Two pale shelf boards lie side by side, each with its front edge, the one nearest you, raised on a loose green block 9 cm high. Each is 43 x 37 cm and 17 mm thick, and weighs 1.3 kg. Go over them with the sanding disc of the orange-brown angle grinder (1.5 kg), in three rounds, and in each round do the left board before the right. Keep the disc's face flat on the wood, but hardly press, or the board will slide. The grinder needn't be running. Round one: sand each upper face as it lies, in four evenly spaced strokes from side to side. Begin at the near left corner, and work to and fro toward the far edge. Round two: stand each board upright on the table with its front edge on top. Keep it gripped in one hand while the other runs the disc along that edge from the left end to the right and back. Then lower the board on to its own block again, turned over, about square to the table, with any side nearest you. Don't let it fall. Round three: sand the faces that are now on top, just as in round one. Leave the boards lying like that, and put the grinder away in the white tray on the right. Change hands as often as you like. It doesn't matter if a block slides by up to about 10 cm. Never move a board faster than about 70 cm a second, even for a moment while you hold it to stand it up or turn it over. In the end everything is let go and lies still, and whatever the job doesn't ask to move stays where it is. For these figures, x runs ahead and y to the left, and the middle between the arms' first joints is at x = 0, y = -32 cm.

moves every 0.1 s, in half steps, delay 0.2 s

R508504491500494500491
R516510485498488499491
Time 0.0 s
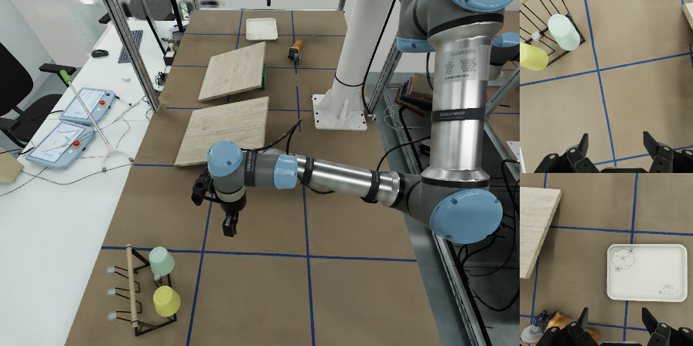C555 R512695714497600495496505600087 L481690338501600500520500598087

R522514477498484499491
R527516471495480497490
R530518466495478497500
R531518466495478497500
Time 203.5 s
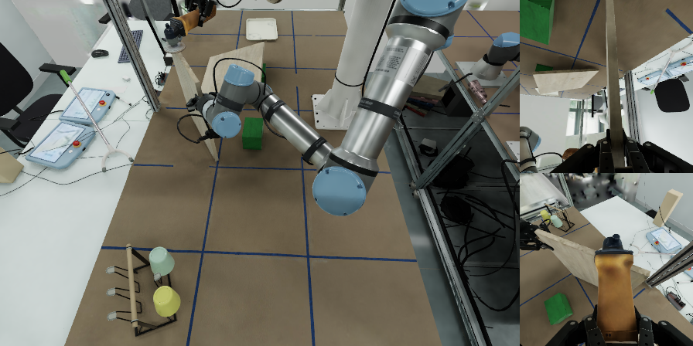C555 R434634526469586460422502563055 L442660451457534584411500454018

R521500460
R523500458
R523502458
R523502458
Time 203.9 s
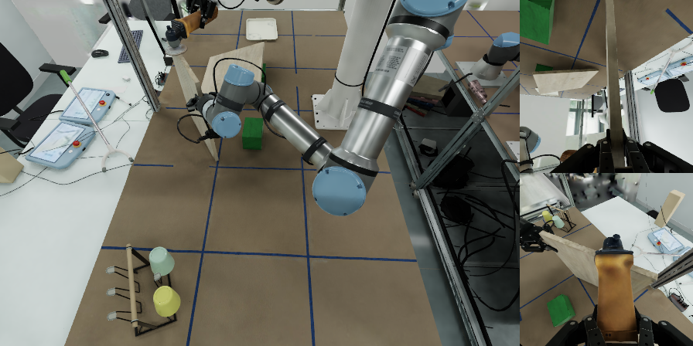C555 R436633521469586460422502563055 L442660451457534584411500454018

R523504458
R517504468
R517504468
R517502466501500498490
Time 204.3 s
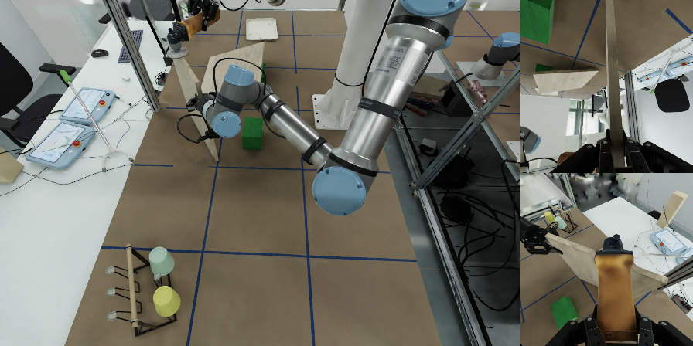C555 R439633516469586460422502563055 L442660451457534584411500454018

R518502463
R520502461
R521502458
R521502458
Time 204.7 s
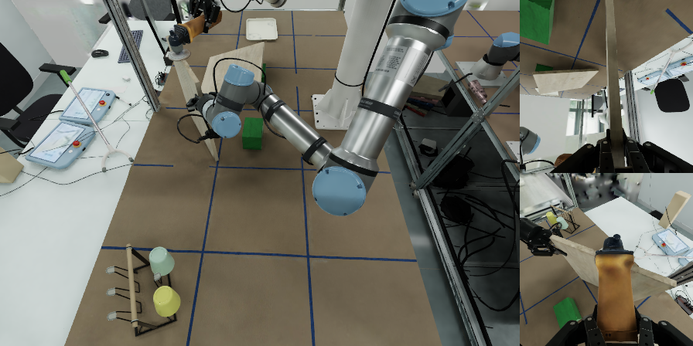C555 R441633512470586460422502563055 L442660451457534584411500454018

R523502458
R523502458
R517504468
R517504468
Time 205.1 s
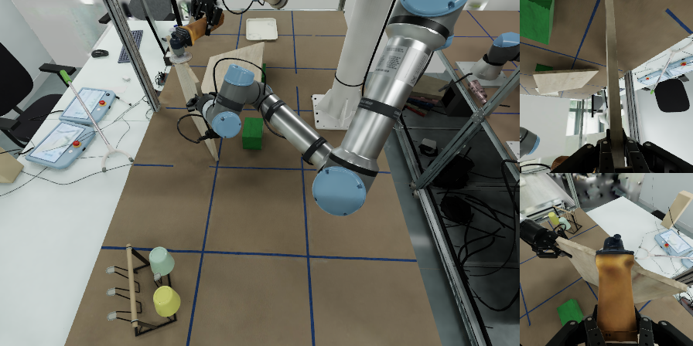C555 R443633507470586460422502563055 L442660451457534584411500454018

R517504466
R518504463
R521502460
R521502458
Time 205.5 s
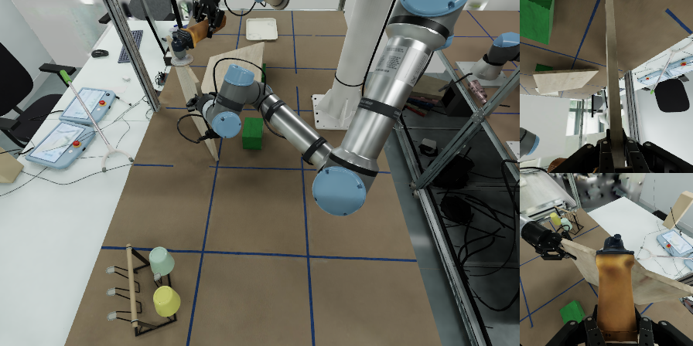C555 R445633502470586460422502563055 L442660451457534584411500454018

R523502458
R523502458
R522502456
R517502468
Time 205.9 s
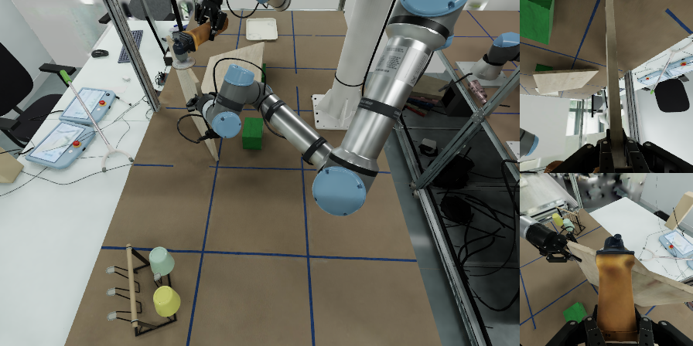C555 R448633497470586460422502563055 L442660451457534584411500454018

R517502468
R517502466
R518502463
R520502461
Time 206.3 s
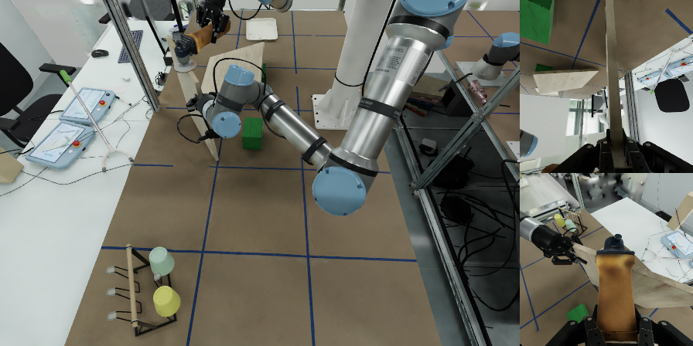C555 R450632493470586460422502563055 L442660451457534584411500454018

R521502458
R523504458
R523504458
R522504456
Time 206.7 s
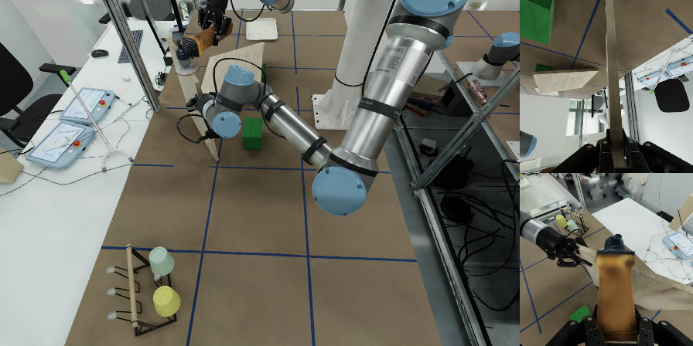C555 R453632488470586460422502563055 L442660451457534584411500454018

R517502468
R517502468
R517502466
R518502463501500498490
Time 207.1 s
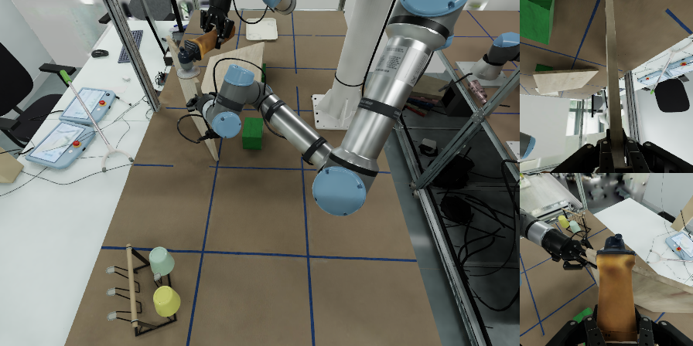C555 R455632483470586460422502563055 L442660451457534584411500454018

R521502460
R523502458
R523502458
R522502456
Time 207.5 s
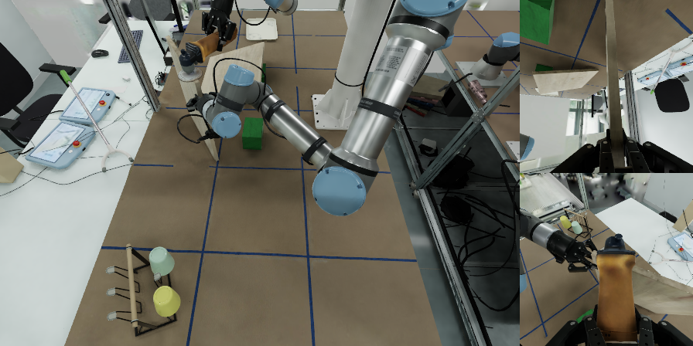C555 R457632478470587460422502563055 L442660451457534584411500454018

R522502456
R517502468
R510496478497500505490
R503488489492500509490
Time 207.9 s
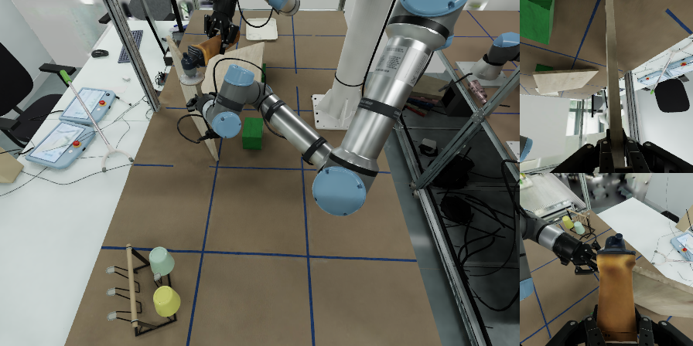C555 R460632473471587460422503563055 L442660451457534584411500454019

R497484497489500512490
R494478502486500515490
R493482504489500512490
R493478504490500509490
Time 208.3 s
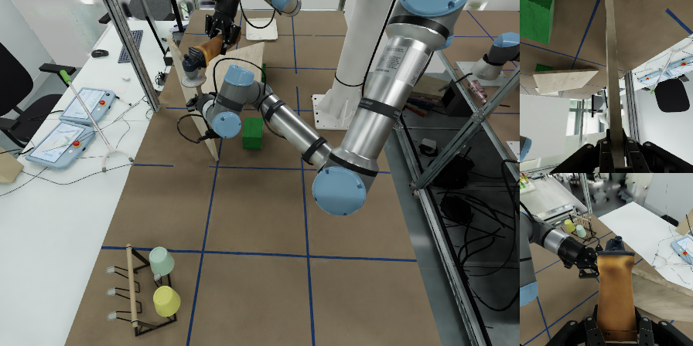C555 R461630471468584457422502562055 L442660451457534584411500454018

R495478504493500506490
R497478505
R495476506
R495476506
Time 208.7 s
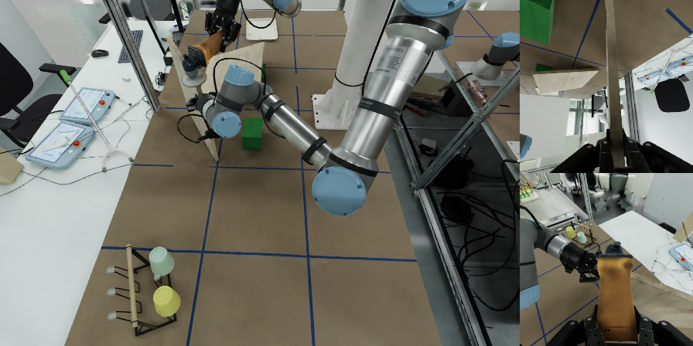C555 R460627471465581454422501562055 L442660451457534584411500454018

R495474506
R497470503
R497468503
R497468503
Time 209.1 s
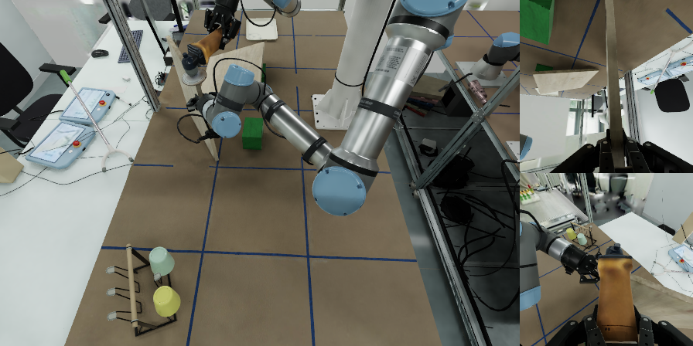C555 R460625472465581453422501562055 L442660451457534584411500454018

R495470506499500502490
R496472507495500504490
R494472514490500509490
R493470519485500513490
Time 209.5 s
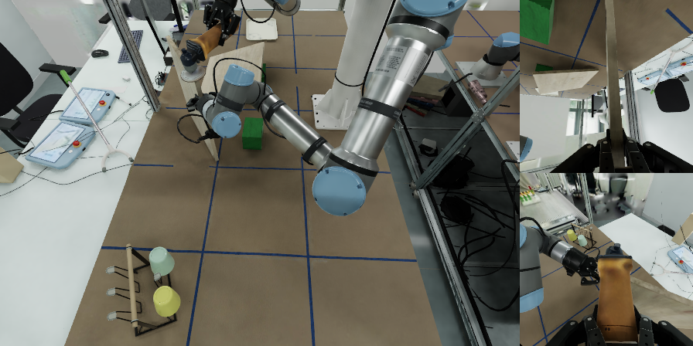C555 R460622472464581453422501562055 L442660451457534584411500454018

R490472524483502513490
R487474527482502516490
R490480522487502512490
R491486517490502509490
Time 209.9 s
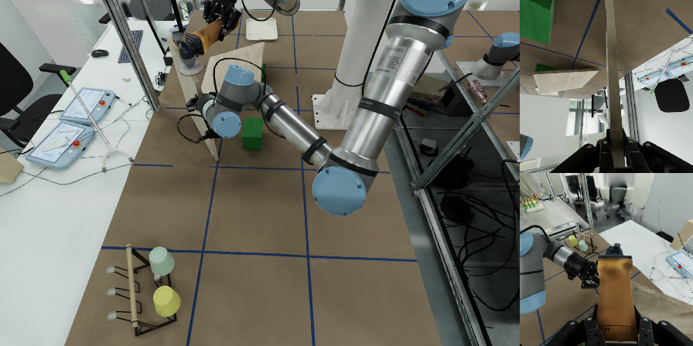C555 R460618473461576448421501562055 L442660451457534584411500454018

R493492512495502506490
R494496508
R495500506
R495500506
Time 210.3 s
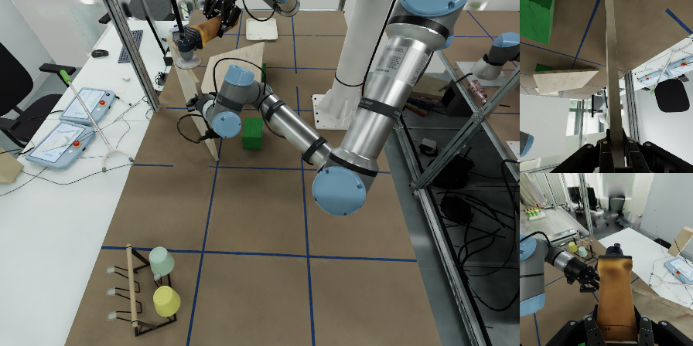C555 R459616475458573446422501562055 L442660451457534584411500454018

R495502506
R497502503
hold
hold
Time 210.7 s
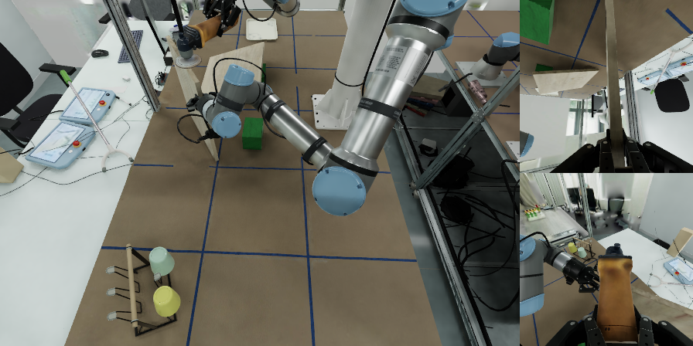C555 R459616475457572446422501563055 L442660451457534584411500454018

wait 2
R510498505499498498490
R522498510
R532496517500496500490
R540496521
R535498519500496500490
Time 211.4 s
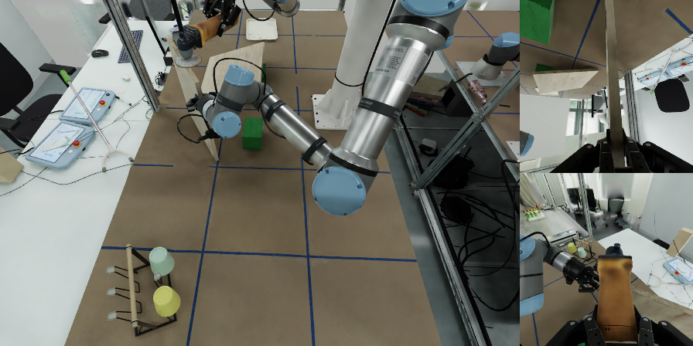C555 R460616476457572445422501562055 L442660451457534584411500454018

R539500518500494500490
R539502518
R541502519500494500490
R546504520500494500490
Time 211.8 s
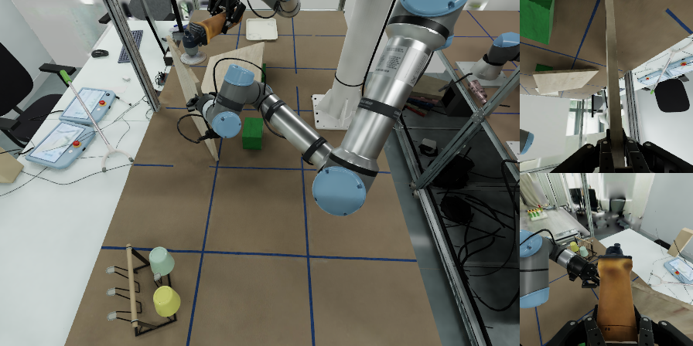C555 R463615479458572445421501561055 L442660451457534584411500454018

R546504522500494500490
R549504523500494500490
R549504523500494500490
R542502521500494500490
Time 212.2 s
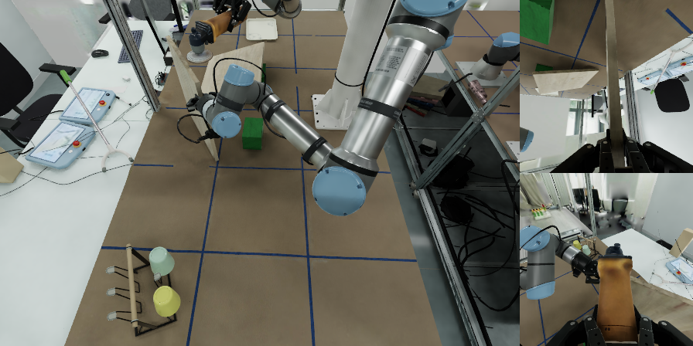C555 R468615481459572444419501559055 L442660451457534584411500454018

R541508519500494500490 L498498501
R539512520500492500490 L497496503499498498490
R541518519500492500490 L497494505
R541522519500492500490 L496492507499498496490
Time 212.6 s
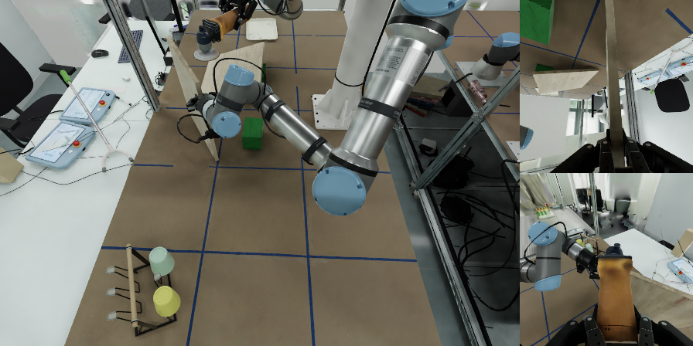C555 R473615484460572443418500557055 L442660451457534584411500454018

R544524520499492498490 L497490509
R544524520499492498490 L495490512499498496490
R544524520502492499490 L495488512499498496490
R544524520502492499490 L495488512499496496490
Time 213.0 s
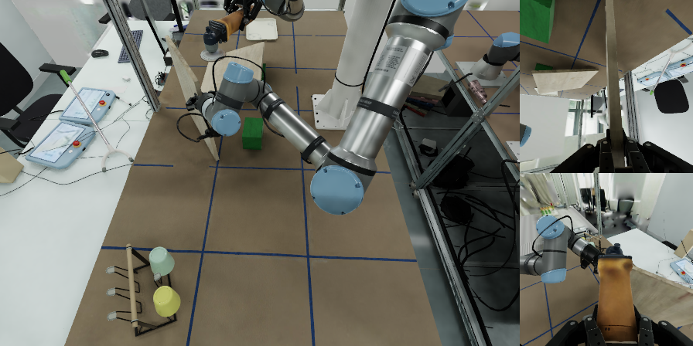C555 R478618487462571441416501555055 L442659451457535583411501453018

R541528517502492499490 L496488514496496495490
R538532516500492500490 L494486516496496495490
R534538515500492500490 L493484519496494495490
R531540514500492500490 L493482519496494493490
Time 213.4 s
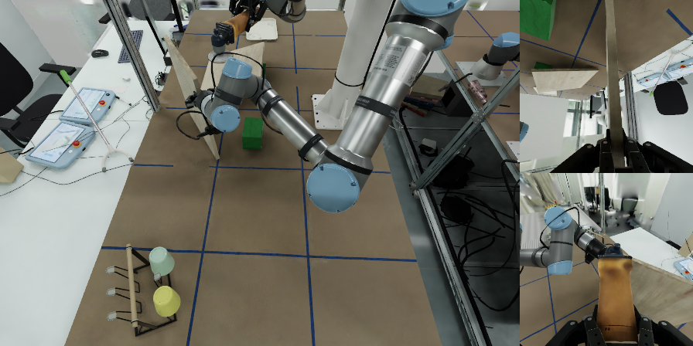C555 R482620489464572440415500552055 L441658453456536582412502452018

R531540514500492500490 L492482521496494493490
R531540514500492500490 L492482521498494492490
R531540514500492500490 L492480521498494492490
R531540512500492500490 L492482521498494492490
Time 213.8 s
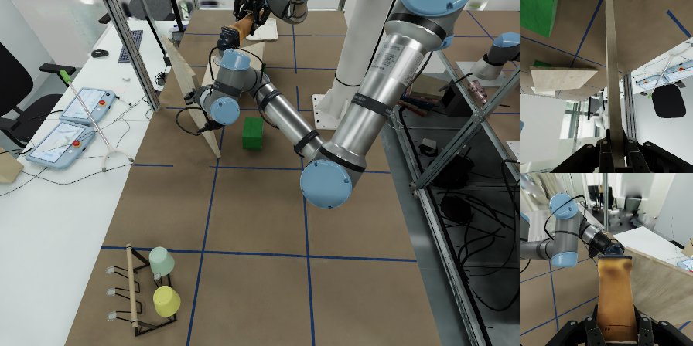C555 R486625491465572439413500550055 L440656455455539580413503450018

R528542510500490500490 L492480523496494493490
R526544511498490501490 L491480526496492493490
R526546509498490501490 L492478528495492491490
R526546509498492501490 L490478528495490491490
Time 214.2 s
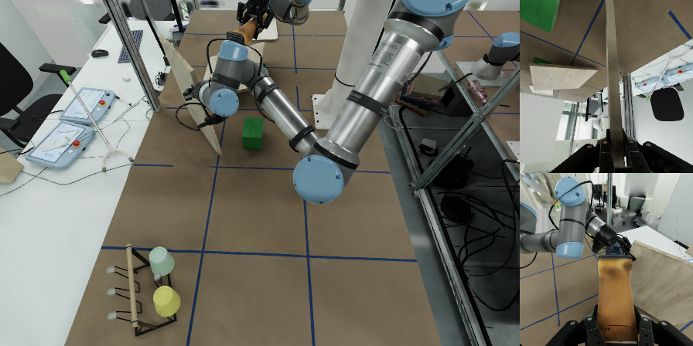C555 R489630493468572438411500547055 L439653458454542579415506447018

R525546507500492500490 L490478528495490491490
R523546508500492500490 L490478530495490491490
R523546508500492500490 L490478530495490491490
R523546508500492500490 L488478531495490491490
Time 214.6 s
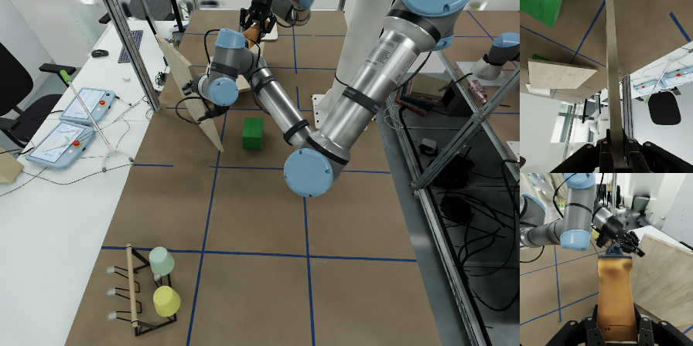C555 R491635494469571437410500544055 L438651461453545576417507444018

R519536507500494500490 L492482523496492493490
R519536507500494500490 L492484523496492493490
R521536506500492500490 L492484523498490492490
R521540506500492500490 L493484525498490492490
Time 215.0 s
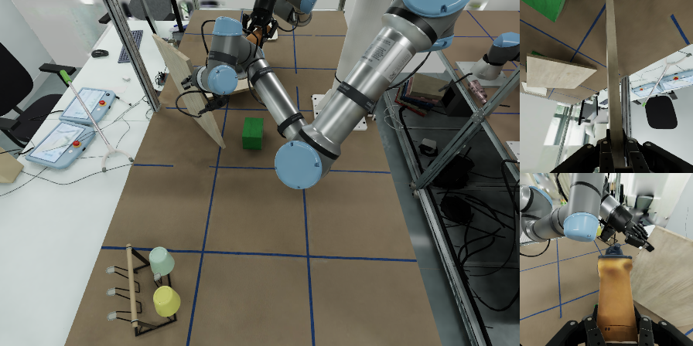C555 R493640495471571436409500542055 L437649464452548573420509441018

R523542506500492500490 L492482528498488492490
R523544508500492500490 L492482530496488493490
R523546508500492500490 L493484531495488491490
R523546508500492500490 L493484531495488491490
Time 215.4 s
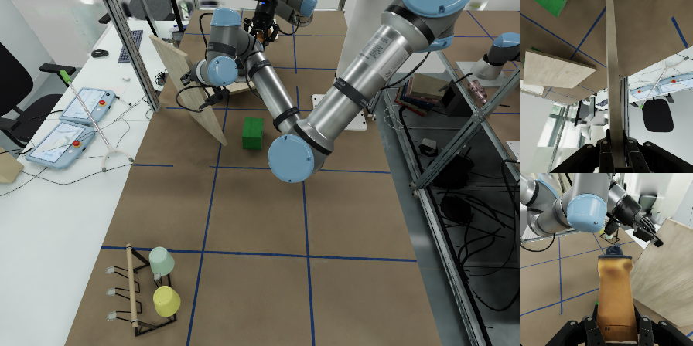C555 R495645496472571436408500539055 L436647467450550571423511438018

R523546508500492500490 L493484531495488491490
R520536504500492500490 L495488525498490492490
R521536506498492501490 L497490524498490494490
R521536506498492501490 L496490522498490494490
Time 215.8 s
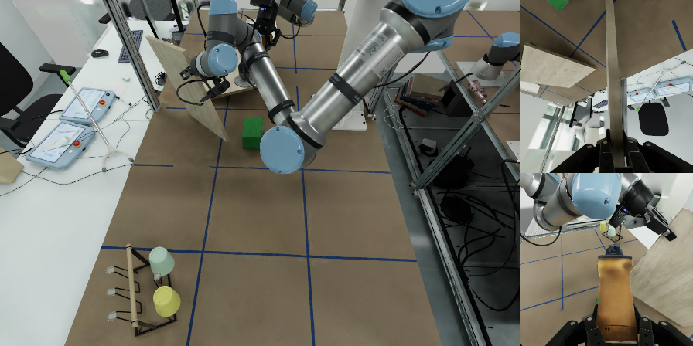C555 R497650497474571435407499537055 L435644470448553567426512434018

R521540506500492500490 L497490524498490494490
R523544508500492500490 L497490524498488492490
R523546508500492500490 L497490526498488492490
R523548508500492500490 L497490526498486492490
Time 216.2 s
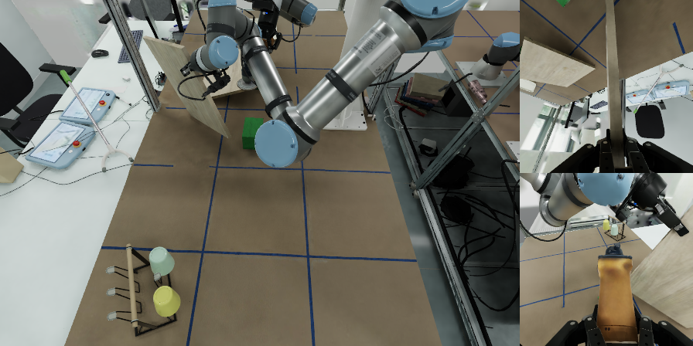C555 R499654498475571434406499534055 L434643472447555565429514431018

R523548508500492500490 L497490526498486492490
R523548508500492500490 L497490526498486492490
R518538505499494498490 L498492521498490494490
R520538504499494498490 L499494517498490494490
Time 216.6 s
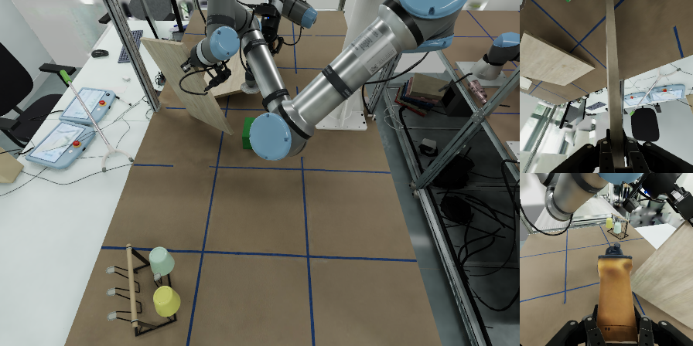C555 R501660500477571433405499531055 L433642475445557561434515426018

R521540506499494498490 L501496516501490496490
R521542506500492500490 L502498514501488496490
R523546508500492500490 L505498515501488496490
R523548508500492500490 L505498515501486496490
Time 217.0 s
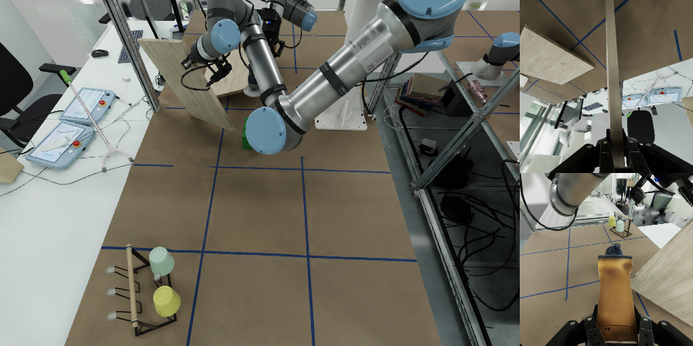C555 R503664500479570432404499529055 L433641477444559558437516424018

R523548508500492500490 L505498515501486496490
R523548508500492500490 L505498515502486493490
R523548508500492500490 L505498515502486493490
R519538507500492500490 L503498511501490496490
